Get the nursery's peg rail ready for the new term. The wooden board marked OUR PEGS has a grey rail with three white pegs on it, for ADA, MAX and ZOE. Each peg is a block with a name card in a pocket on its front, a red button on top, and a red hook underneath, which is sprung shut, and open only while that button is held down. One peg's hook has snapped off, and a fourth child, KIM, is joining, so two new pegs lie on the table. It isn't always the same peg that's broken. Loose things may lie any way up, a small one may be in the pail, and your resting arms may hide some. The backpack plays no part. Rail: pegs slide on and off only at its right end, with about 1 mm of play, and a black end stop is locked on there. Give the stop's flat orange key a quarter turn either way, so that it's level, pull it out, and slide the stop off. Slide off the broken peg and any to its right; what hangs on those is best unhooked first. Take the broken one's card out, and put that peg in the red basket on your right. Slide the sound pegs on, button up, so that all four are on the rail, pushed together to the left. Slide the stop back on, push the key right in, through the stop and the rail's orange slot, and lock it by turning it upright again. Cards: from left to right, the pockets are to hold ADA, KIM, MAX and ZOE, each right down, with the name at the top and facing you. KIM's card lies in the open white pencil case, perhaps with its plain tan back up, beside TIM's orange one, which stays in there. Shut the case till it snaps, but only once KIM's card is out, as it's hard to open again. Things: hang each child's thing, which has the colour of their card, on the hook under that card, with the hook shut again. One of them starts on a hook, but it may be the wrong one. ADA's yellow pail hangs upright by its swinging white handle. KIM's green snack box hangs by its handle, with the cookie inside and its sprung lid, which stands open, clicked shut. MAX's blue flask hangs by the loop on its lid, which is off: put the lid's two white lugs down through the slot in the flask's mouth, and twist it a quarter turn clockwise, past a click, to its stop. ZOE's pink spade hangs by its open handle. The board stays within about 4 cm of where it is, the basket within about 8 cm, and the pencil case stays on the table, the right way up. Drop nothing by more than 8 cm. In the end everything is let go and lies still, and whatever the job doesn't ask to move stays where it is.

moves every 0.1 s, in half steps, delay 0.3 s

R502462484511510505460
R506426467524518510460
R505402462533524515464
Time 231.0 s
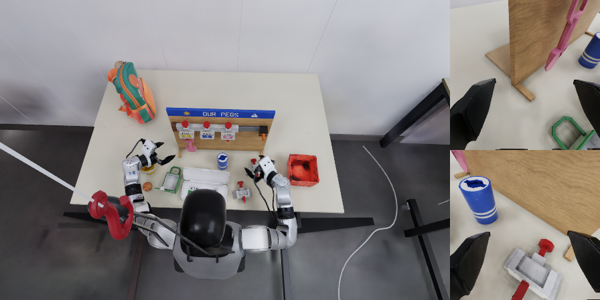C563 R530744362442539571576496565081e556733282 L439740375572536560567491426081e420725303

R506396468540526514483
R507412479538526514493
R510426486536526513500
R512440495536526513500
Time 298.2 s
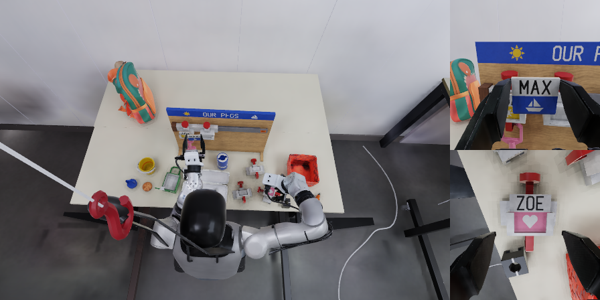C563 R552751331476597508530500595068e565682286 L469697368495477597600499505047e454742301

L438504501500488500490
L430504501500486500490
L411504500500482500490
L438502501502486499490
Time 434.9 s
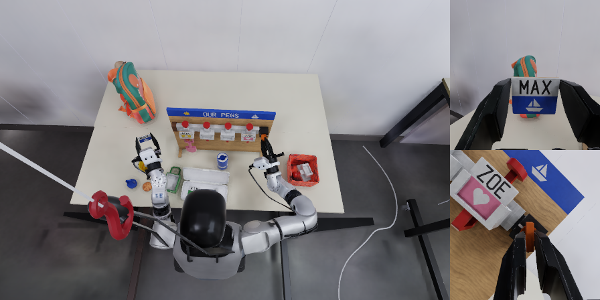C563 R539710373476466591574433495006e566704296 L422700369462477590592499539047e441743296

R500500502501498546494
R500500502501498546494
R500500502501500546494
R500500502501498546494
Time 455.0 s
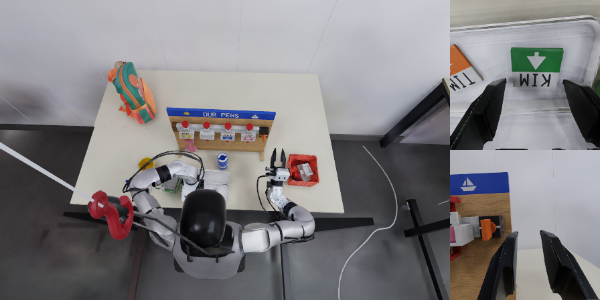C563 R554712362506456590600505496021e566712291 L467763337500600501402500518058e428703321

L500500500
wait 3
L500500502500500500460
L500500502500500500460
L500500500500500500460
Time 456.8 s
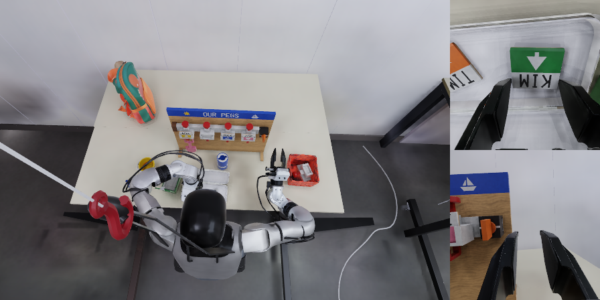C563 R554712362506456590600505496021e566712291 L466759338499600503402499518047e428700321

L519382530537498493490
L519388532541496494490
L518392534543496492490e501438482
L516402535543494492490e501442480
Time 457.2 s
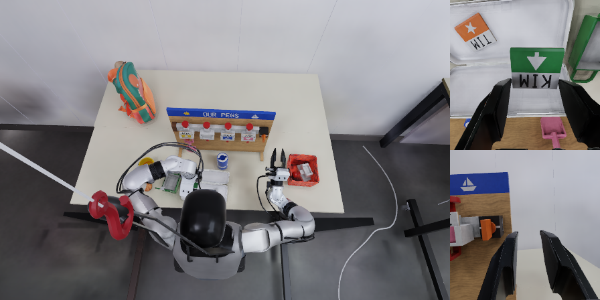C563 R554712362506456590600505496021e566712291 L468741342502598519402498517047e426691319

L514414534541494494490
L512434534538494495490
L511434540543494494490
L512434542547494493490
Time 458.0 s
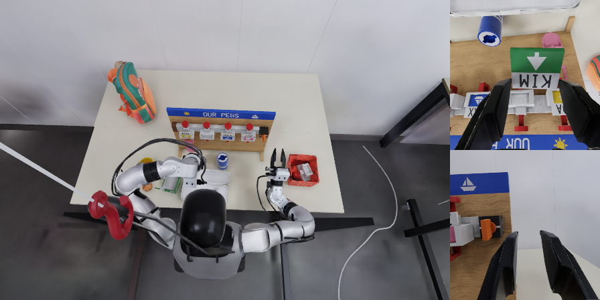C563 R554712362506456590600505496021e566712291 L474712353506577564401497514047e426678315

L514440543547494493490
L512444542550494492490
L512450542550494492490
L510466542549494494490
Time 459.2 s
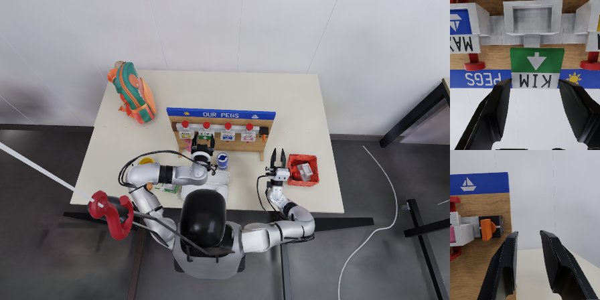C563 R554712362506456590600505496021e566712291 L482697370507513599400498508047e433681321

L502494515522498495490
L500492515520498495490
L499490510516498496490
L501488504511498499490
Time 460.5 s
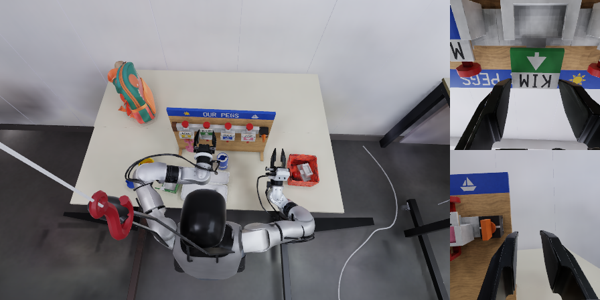C563 R554712362506456590600505496021e566712291 L483699374505496600400500505047e436687324

hold
L500502500
L500506502
L500512502
L500516502
L500514500
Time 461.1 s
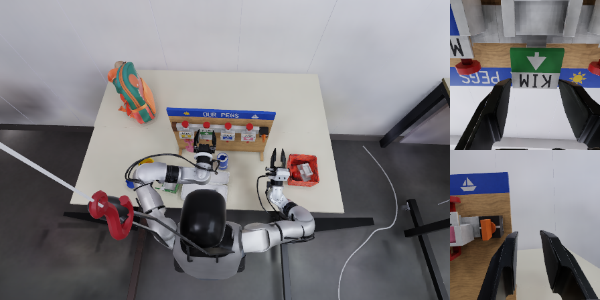C563 R554712362506456590600505496021e566712291 L483698374505495600400500505047e436687324

L498510500
L498508500
L498508500
L498514500
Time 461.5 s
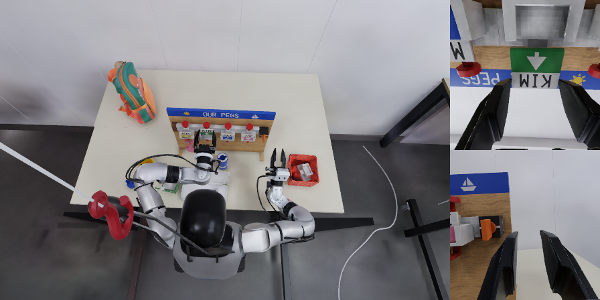C563 R554712362506456590600505496021e566712291 L483699374505494600400501505047e436688324

L500518502
L500514500
L500508500
L500510500
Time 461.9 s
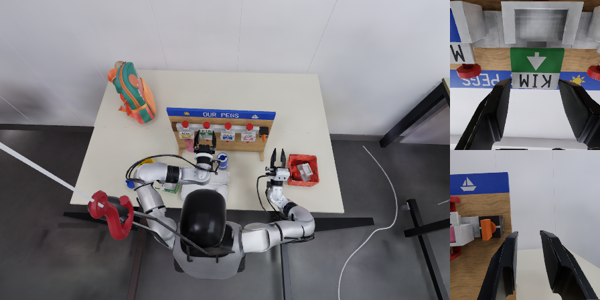C563 R554712362506456590600505496021e566712291 L483700374505495600400501505047e436689324

L500516500
L500520502
L500520502
L500522500
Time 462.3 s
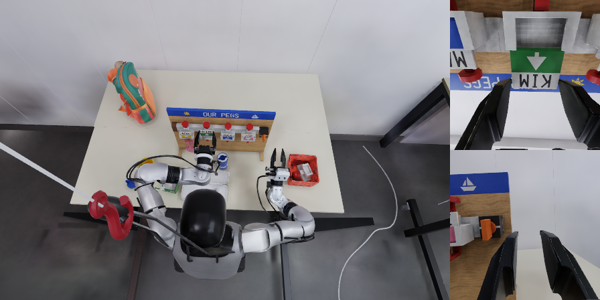C563 R554712362506456590600505496021e566712291 L483702374505494600400501505047e437690325

L500520500
L500520500
L500520500
L500514498
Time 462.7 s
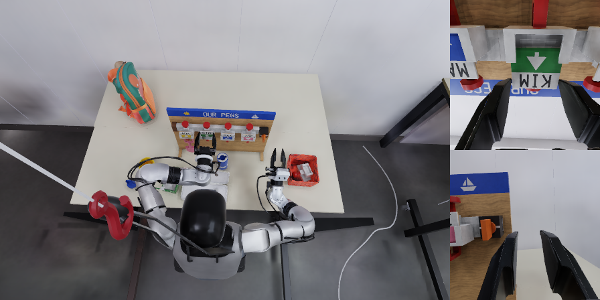C563 R554712362506456590600505496021e566712291 L483704375505494600400501505047e437692325

L500508498
L500506498
L500506498
L500506500
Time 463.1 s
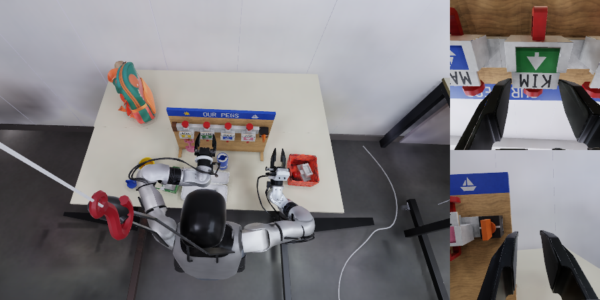C563 R554712362506456590600505496021e566712291 L483706375505494600400501505047e437693325

L502506500
L502506500
L500504498
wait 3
L500502500498500500514
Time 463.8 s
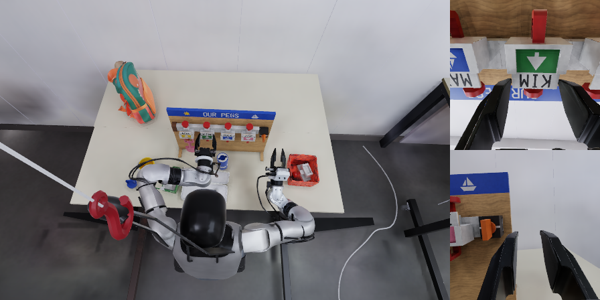C563 R554712362506456590600505496021e566712291 L483706375505494600400500505047e437693325

L500500500498500500512
L500500500498500500510
hold
L500496502
L500496502
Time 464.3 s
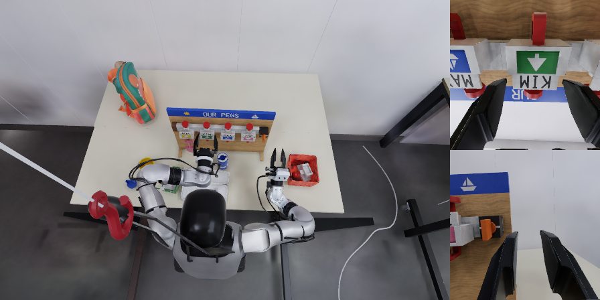C563 R554712362506456590600505496021e566712291 L483707375505496600400501505058e437693325

L497498472499502498500
L496498441497504497500
L500496442
L502482451491514494479
L502458459487522486479
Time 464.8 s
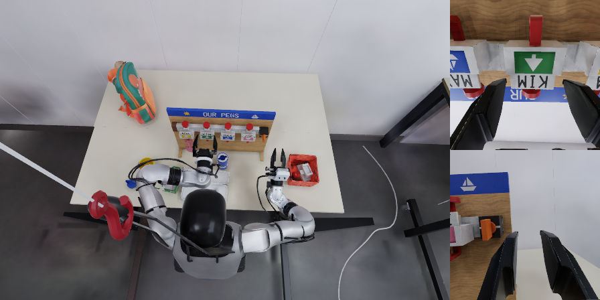C563 R554712362506456590600505496021e566712291 L482708371505499600400501505058e435695324

L500460461476530481487
L503478464468534481500
L506484468466534479500
L507486471467534477500
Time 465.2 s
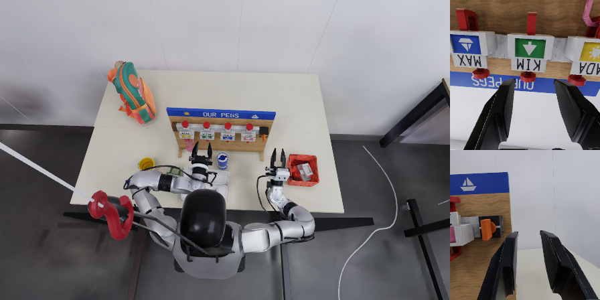C563 R554712362506456590600505496021e566712291 L480705364512505599401506512038e428698321

L509490473467532475500
L506490475467530475500
L506494477467530475500
L503494478466528473500
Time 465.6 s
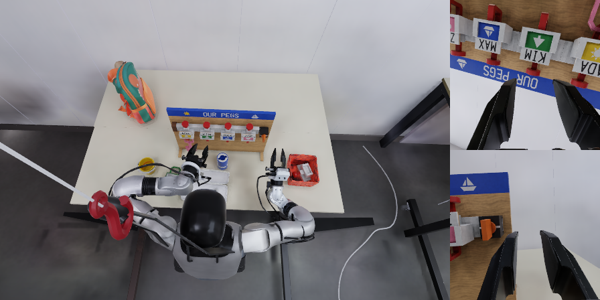C563 R554712362506456590600505496021e566712291 L479701359533522592407523528036e418690310

L501494482466526471500
L500492484469526469500
L498492485469524467500
L495494486469522467500
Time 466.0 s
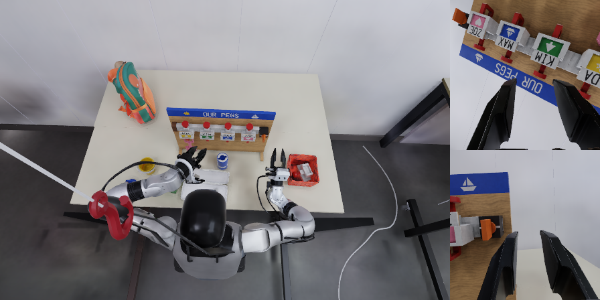C563 R554712362506456590600505496021e566712291 L479699355551531580417543537036e412686300

L495498486468520465500
L495496488468518465500
L492498490468516463500
L492500492468514463500
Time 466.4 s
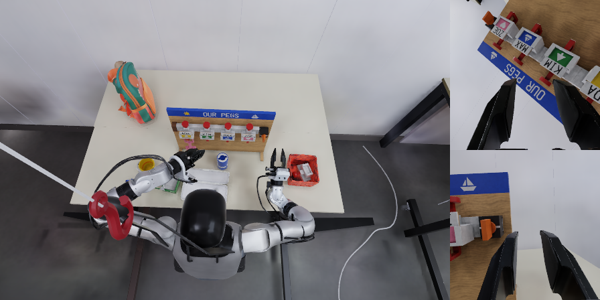C563 R554712362506456590600505496021e566712291 L478697352568532566432563539036e410685294

R471488499496494491478 L491504496470512464500
R445474498490488481478 L492504498473510466500
R428470498489484479491 L492504500476506471500
R422476499487484478500 L494504499478506472500
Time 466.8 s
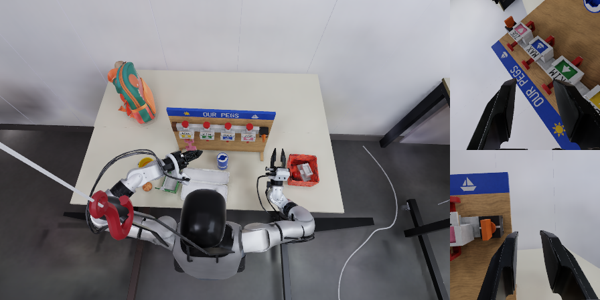C563 R553712362505457590600504496009e567711291 L477697350580527554450580533036e410685292

R419480502485484478500 L494504499477506469500
R425480502485484478500 L494504500478506472500
R425484504485484478500 L493504502479504470500
R424486506483484477500 L493504502477504467500
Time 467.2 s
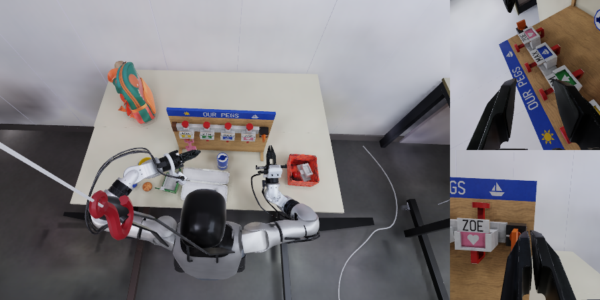C563 R541705362491462592599489505000e568704291 L476697350586520548465590525036e410686293

R428486507485486480500 L493504502479502470500
R430490509485486478500 L493504502479502470500
R425488512485484478500 L493504504479500468500
R433488512487486478500 L493504504479500470500
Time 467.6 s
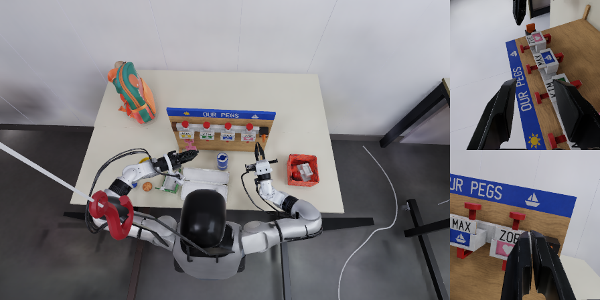C563 R529701363479469593596478515000e568699292 L475698350589513544478596516036e410687294

R429488513485486478500 L493504504479498470500
R424490516485484478500 L493504504477498467500
R431490513486486480500 L493504504481498470500
R431492513487486478500 L493504504479496470500
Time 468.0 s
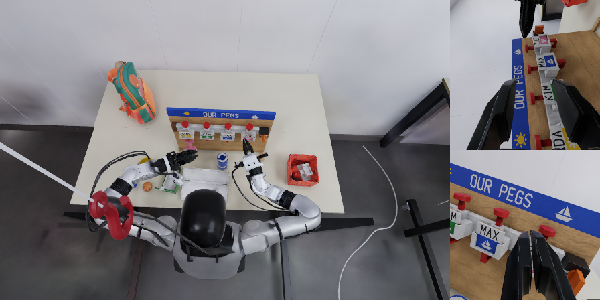C563 R516697366466481592590465526000e566695296 L474699350591502542496600505036e410689295

R428488515486486476500 L490504506479496468500
R432486516487486478500 L492504506479496470500e498520501
R441490520487488478500 L493504504479496470500
R436486523487488476500e457484547 L490496506481492468500
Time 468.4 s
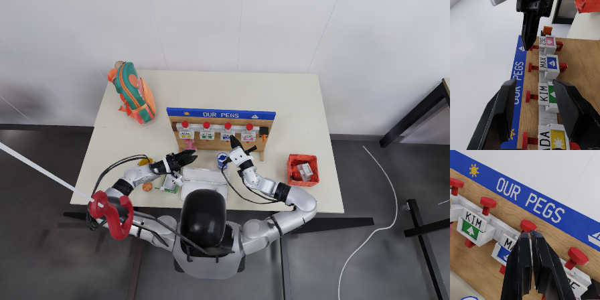C563 R501695367454493589581455539000e562693303 L473700351590492543512599495036e409691296

R439484520489488479500 L493488504487494472500
R440484524489488479500 L493498504483492471500
R437480529489488479500 L490504506479490470500
R439484528490488481500 L490506506478492472500
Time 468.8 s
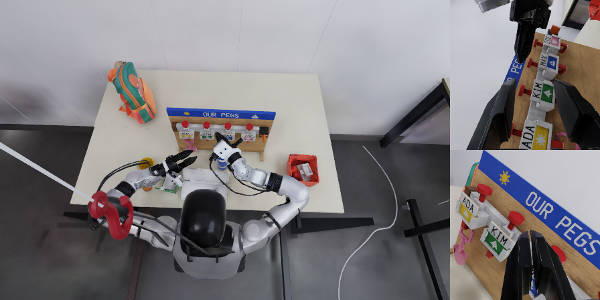C563 R489694370446508584569448550000e555689311 L472701351587483547527595485036e409694296

R446492534489492479500 L490506506478490472500
R440494534487490476500 L490508506476490471500
R444488535491490479500 L490510506478490474500
R447490540491492479500 L490510508478488474500
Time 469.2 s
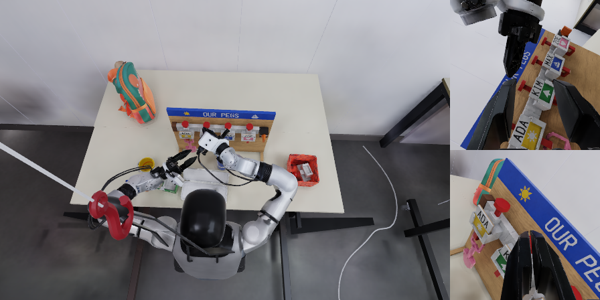C563 R478692374440520578558444559000e545684317 L471702352581475552542588477036e409695296

R444490543491490477500 L490512506476486473500
R447490540493492478500 L490512506476486473500
R474490530497496487500 L488516507474486473500
R499490520 L487518509471482470500
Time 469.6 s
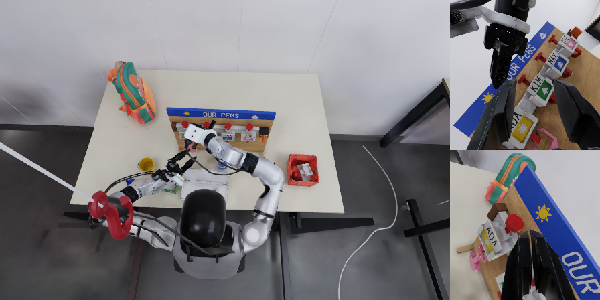C563 R464692378436535569542441569000e533679321 L470703352574470560556578471036e409697296

R506488510 L487524511467480467500
R498488501 L487526511465478466500
R497488503 L486532513465478468500
R499488504 L486536515462478470500
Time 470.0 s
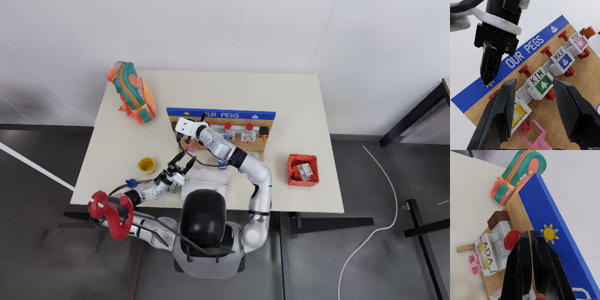C563 R461692381438541567538441571000e525677321 L468704353563467571570563467036e409699297

R500490502 L487540517462476472500
R498494500 L485544517461476474500
L487548517460476478500
L487550517460476478500
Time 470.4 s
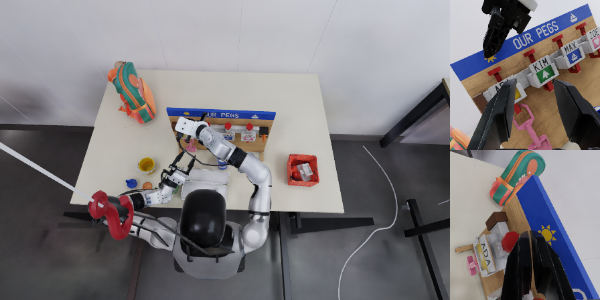C563 R461691382438540568538440570000e524677321 L466708356547471583585542467036e410702298

L489552520460474479500e508532508
L489550520460474479500e510532511
L488548524461474482500
L488546524463476484500
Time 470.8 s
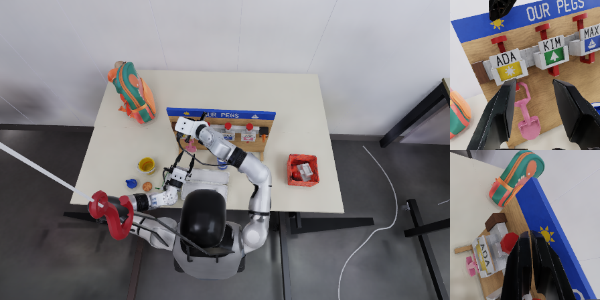C563 R461690382438539568538440570000e524677321 L464716359531485594594523473036e411706300

L490552524462478486500
L490552524466480489500
L493544521471484493500
L492536516479486495500
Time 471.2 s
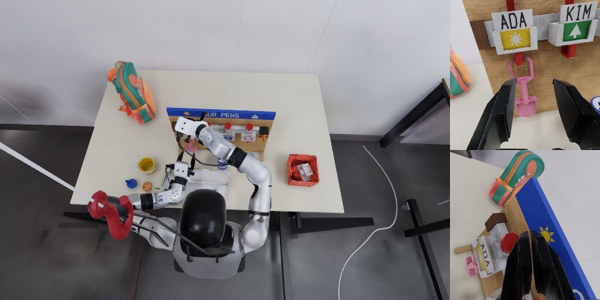C563 R461690382438539568538440570000e524677321 L463724364516504599598508484036e413710303

L493530513483490496500
L496524509486492497500
L498518508488494497500
L500516506488496497500
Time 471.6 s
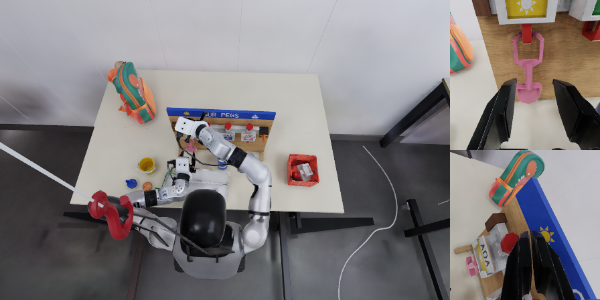C563 R461690382438539568538440570000e524677321 L462730367508517598600502491036e416712306

L498516508490496498500
L498516508490496498500
L500514506492496498500
L501508502
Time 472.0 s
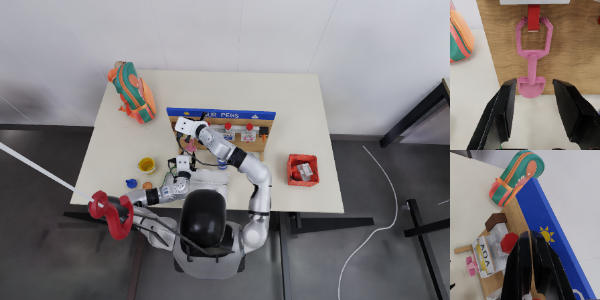C563 R461690382438539568538440570000e524677321 L461733369504523597600500495036e417713307

hold
hold
hold
hold
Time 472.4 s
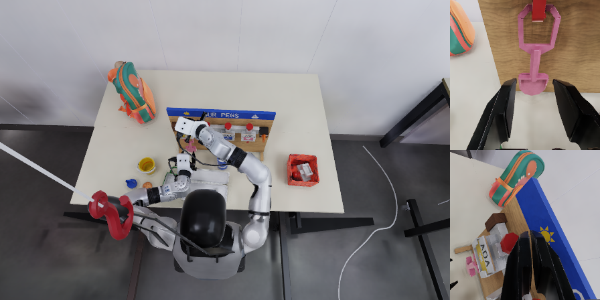C563 R461690382438539568538440570000e524677321 L460735370502527596600499498036e418713308

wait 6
L502502517
L502504532
L500506539501500502500
L498506532
L497506528
L497504522
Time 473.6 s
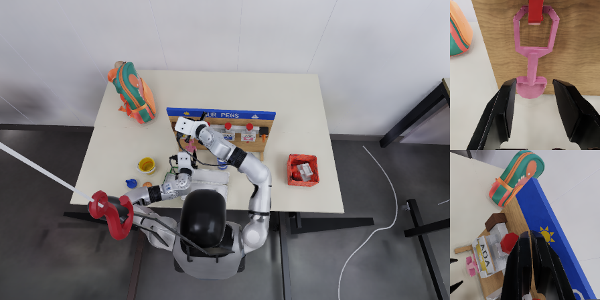C563 R461690382438539568538440570000e524677321 L461736373503527596600499497036e419714309

L497502522
L499502520
L499502520
L497500520
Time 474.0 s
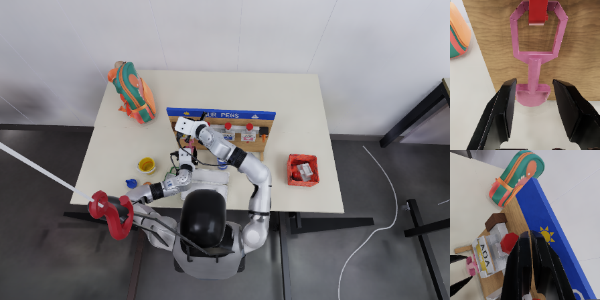C563 R461690382438539568538440570000e524677321 L461737377503527596600500497036e420714311

L497498514
L498496508
L499496504
L499496504502500500464
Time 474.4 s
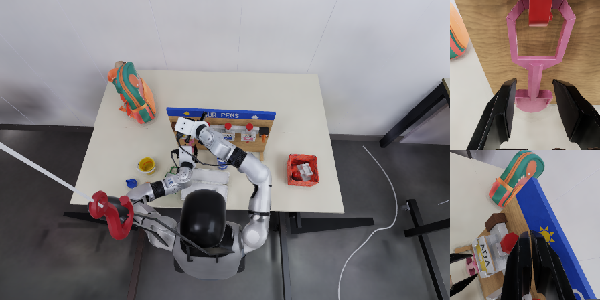C563 R461690382438539568538440570000e524677321 L461738380503527596600500497036e421715312

L499496504502500499464
L499496504502500499479
L499496504502500499490
L500496502502500500490
